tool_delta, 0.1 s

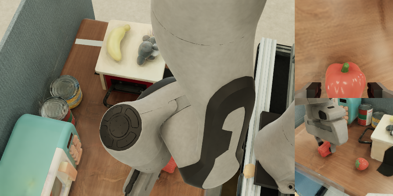R 33 765 233, 26 96 12, 44 -23 87, 58. Camera 796, 0 89 45, 100 0 0

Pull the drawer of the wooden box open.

R500501490500500500501
